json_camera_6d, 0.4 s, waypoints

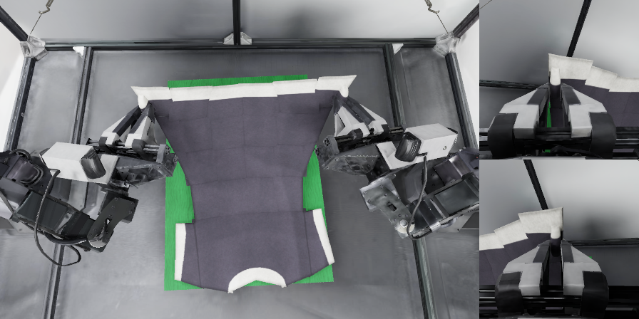R 172 -96 534, -28 -88 38, 93 -16 33, 11. L -159 -81 533, 20 -90 39, 95 8 -30, 11. Camera 799, 0 -29 -96
{"right": {"position": [0.172, -0.096, 0.534], "rotation": [0.231, -0.445, -0.865, 0.932, -0.156, 0.328], "gripper": 0.011}, "left": {"position": [-0.159, -0.081, 0.533], "rotation": [-0.235, -0.426, -0.873, 0.952, 0.079, -0.295], "gripper": 0.011}}

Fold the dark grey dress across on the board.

{"right": {"position": [0.171, -0.120, 0.589], "rotation": [0.211, -0.484, -0.849, 0.962, -0.051, 0.268], "gripper": 0.000}, "left": {"position": [-0.162, -0.106, 0.586], "rotation": [-0.225, -0.469, -0.854, 0.970, -0.021, -0.244], "gripper": 0.000}}
